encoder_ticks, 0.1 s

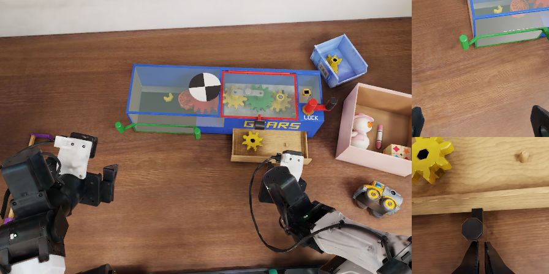R joints 33 76 13 11 19 37, 256 -149 31, 67 6 -74, -12 -98 -18, 7. L joints 14 47 45 -48 20 21, 247 250 215, 67 -18 -72, -25 -97 1, 85. Camera 28 23 885, 37 -1 -93, -5 -100 -1
2420,2911,2201,2179,2264,2468,7,2206,2587,2563,1507,2273,2291,85

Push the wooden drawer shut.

2357,2981,2273,2209,2220,2398,6,2206,2587,2563,1507,2273,2291,85
